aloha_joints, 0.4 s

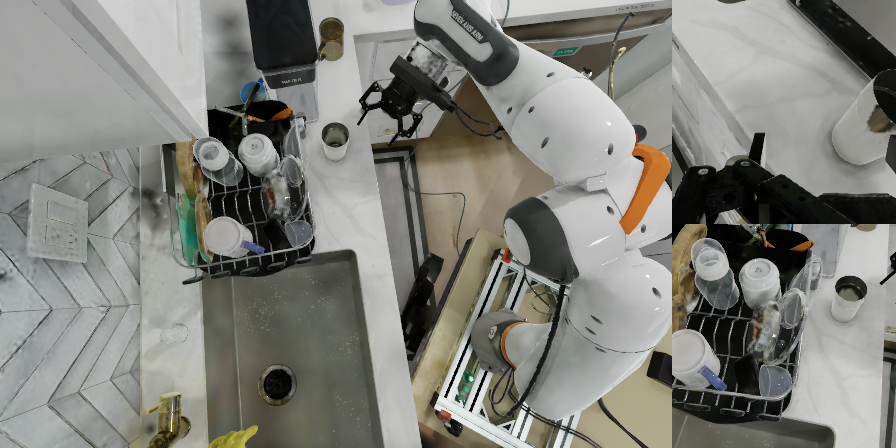R joints -31 34 -18 -83 52 82 29, 555 -281 337, 20 75 -63, 97 -6 23, 87. Camera 459 101 1070, 10 -19 -98, -89 -47 0
[-0.535, 0.597, -0.320, -1.455, 0.899, 1.434, 0.507, 0.99]

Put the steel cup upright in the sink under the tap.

[-0.620, 0.719, -0.279, -1.431, 1.204, 1.446, 0.867, 1.00]
